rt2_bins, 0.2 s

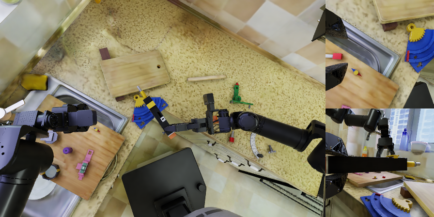R 370 -45 119, 24 97 -7, 12 -10 -99, 32. L 527 238 92, 8 -28 -96, -95 28 -16, 49. Camera 363 79 799, 13 -20 -97, -36 -92 14

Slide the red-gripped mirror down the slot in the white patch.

0 127 128 127 127 127 130 255 129 132 128 133 131 127 116
